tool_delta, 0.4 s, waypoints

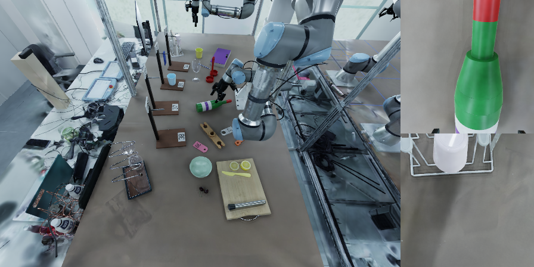R -42 762 1959, -4 100 5, -25 -6 97, 88. L 120 902 996, -47 87 -17, 34 0 -94, 87. Camera 996, 2 80 59, 100 -2 0

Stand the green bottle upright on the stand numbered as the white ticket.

L511504567501500502501
